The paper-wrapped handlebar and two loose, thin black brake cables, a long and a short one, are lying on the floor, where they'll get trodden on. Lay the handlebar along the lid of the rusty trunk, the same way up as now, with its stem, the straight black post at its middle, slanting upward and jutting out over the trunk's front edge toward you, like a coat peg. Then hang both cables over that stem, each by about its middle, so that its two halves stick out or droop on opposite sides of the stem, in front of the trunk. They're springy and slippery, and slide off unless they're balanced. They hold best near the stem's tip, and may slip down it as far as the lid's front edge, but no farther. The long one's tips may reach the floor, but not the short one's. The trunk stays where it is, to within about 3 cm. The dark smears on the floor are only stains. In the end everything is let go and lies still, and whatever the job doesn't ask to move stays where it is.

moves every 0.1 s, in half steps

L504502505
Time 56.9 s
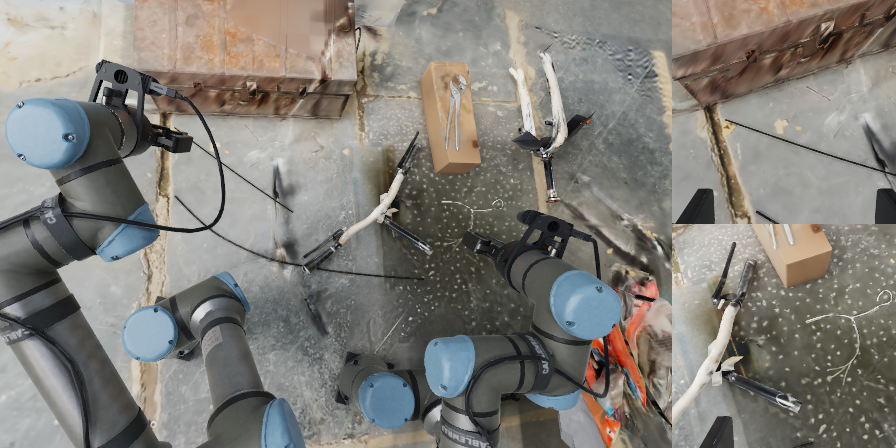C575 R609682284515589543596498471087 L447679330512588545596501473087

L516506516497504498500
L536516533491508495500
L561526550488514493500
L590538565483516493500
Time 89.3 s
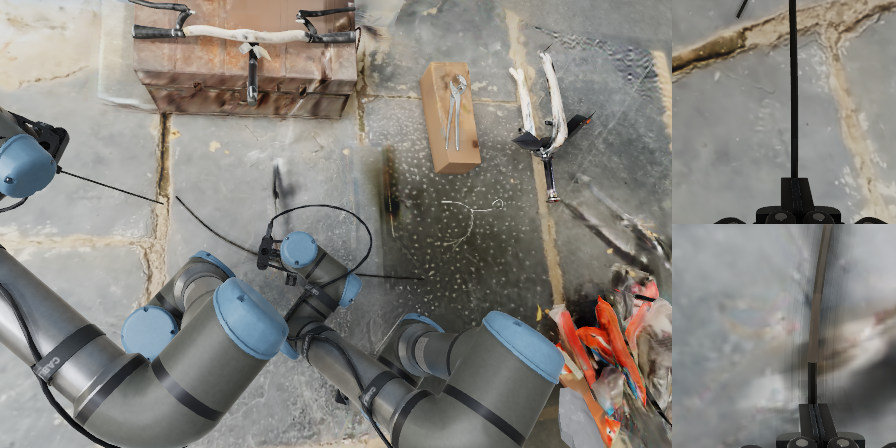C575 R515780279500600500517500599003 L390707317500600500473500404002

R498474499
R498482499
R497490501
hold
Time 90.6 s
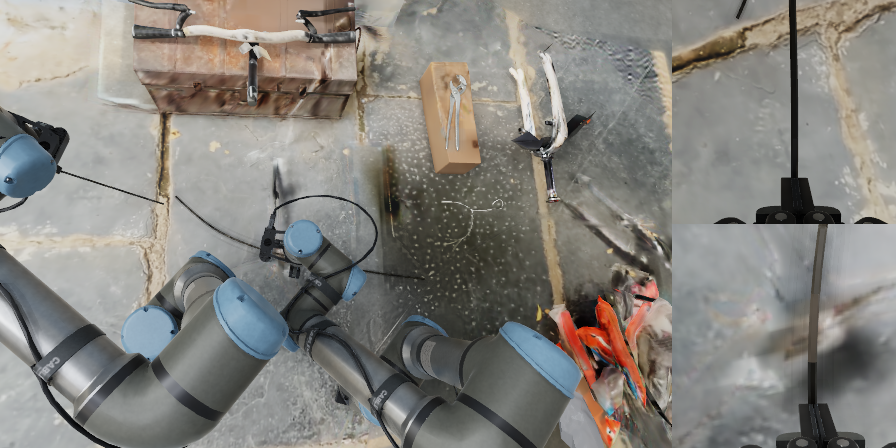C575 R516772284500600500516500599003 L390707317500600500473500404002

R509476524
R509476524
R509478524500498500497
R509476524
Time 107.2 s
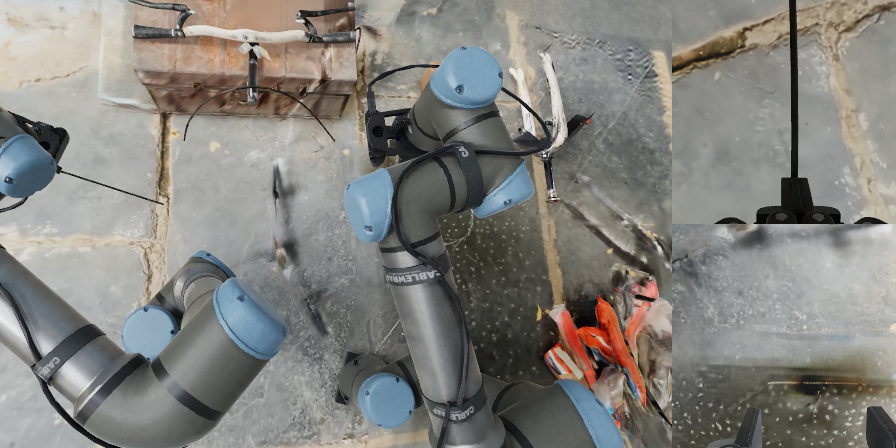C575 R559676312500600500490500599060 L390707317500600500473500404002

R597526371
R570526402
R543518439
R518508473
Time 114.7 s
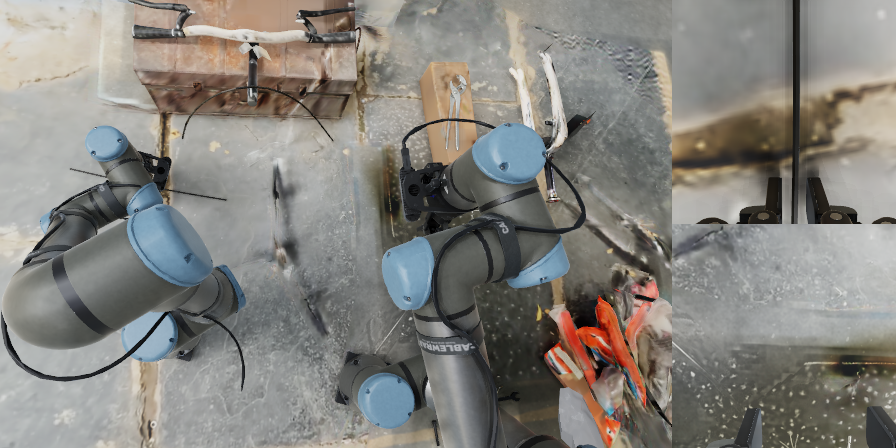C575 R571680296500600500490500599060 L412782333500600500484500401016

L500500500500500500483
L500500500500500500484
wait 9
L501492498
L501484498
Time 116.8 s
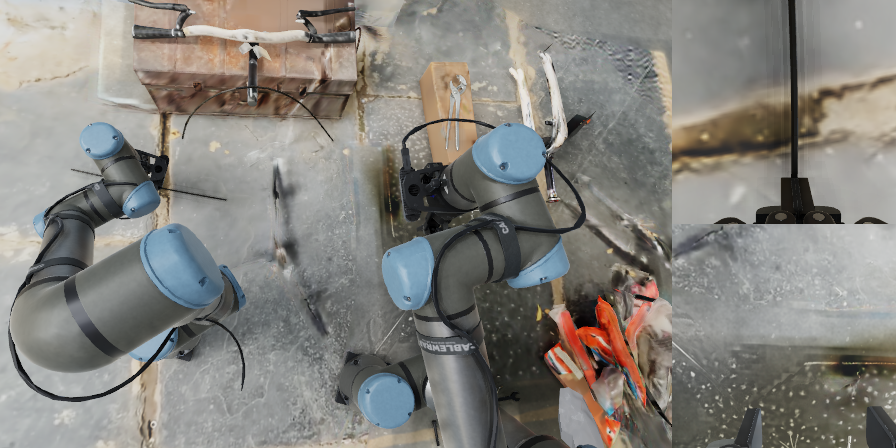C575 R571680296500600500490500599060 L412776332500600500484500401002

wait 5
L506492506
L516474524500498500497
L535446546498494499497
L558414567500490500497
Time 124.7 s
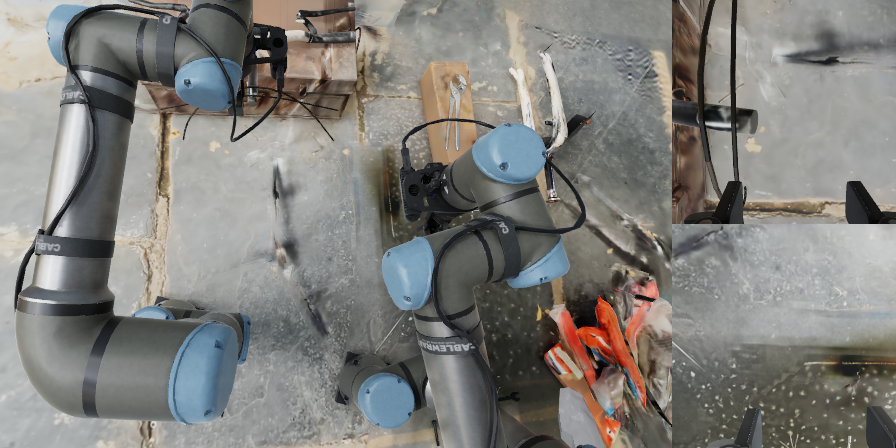C575 R571680296500600500490500599060 L477685348500600499509499400060

L407436292
L429458309
L457480368
L481494438
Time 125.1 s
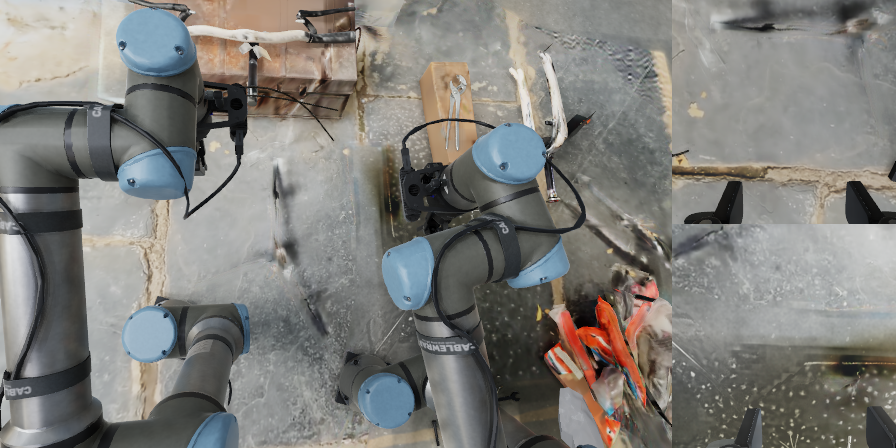C575 R571680296500600500490500599060 L465678319500600500509500400060

L496500484
hold
hold
hold
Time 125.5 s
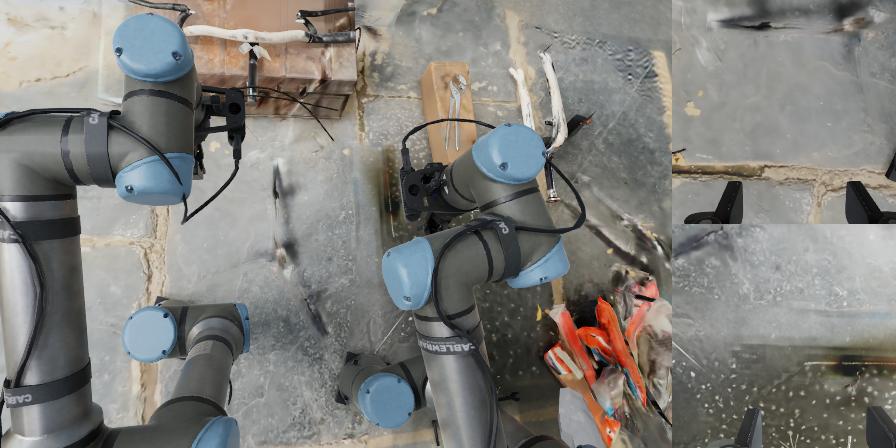C575 R571680296500600500490500599060 L465678318500600500509500400060

hold
hold
hold
hold
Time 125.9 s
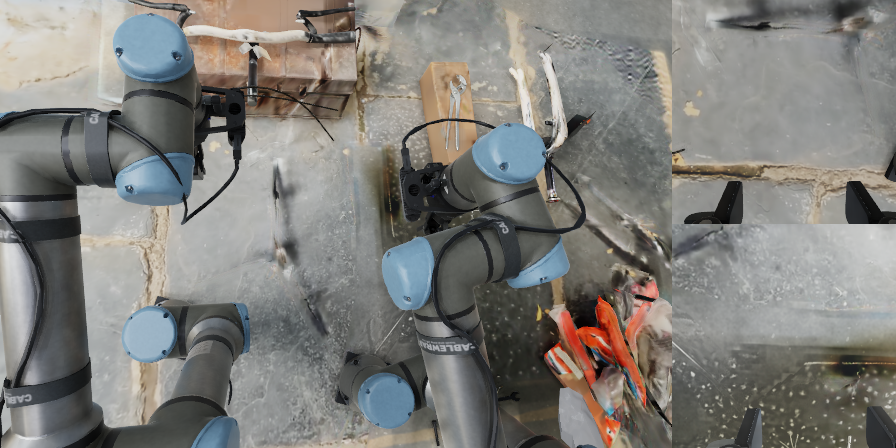C575 R571680296500600500490500599060 L465678317500600500509500400060

hold
hold
hold
hold
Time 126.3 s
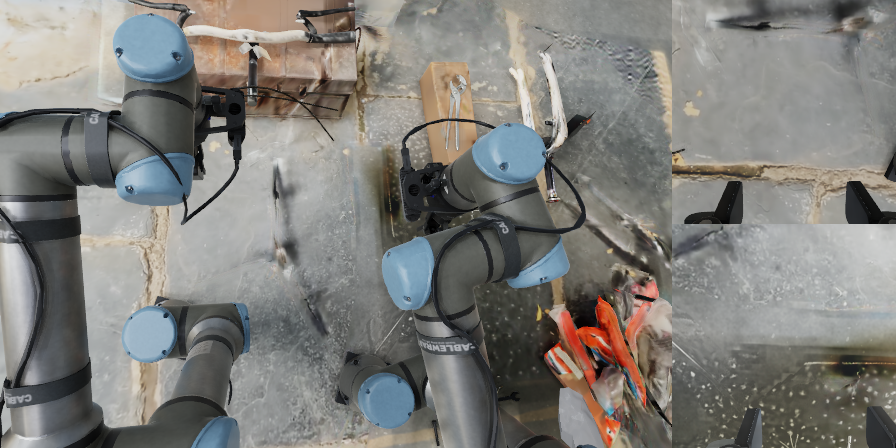C575 R571680296500600500490500599060 L465678317500600500509500400060

done
